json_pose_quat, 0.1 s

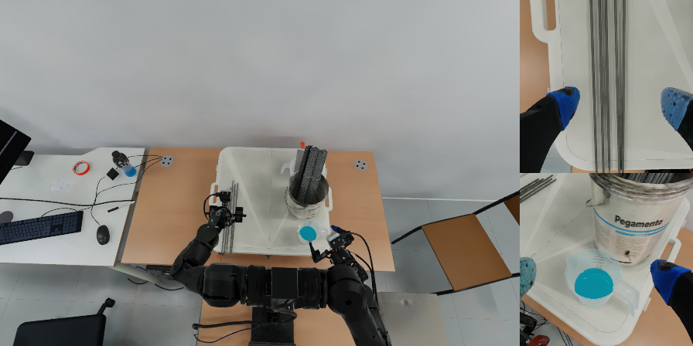R 222 -160 193, 80 45 -40, 52 -85 7, 93. L 330 208 99, 47 -4 -88, -4 -100 3, 67. Camera -81 45 1240, 47 3 -88, 4 -100 -1
{"right": {"position": [0.222, -0.160, 0.193], "rotation": [0.119, -0.801, -0.246, -0.534], "gripper": 0.093}, "left": {"position": [0.330, 0.208, 0.099], "rotation": [0.018, 0.970, -0.016, 0.242], "gripper": 0.067}}

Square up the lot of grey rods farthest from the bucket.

{"left": {"position": [0.329, 0.212, 0.072], "rotation": [0.008, 0.979, -0.005, 0.203], "gripper": 0.068}}
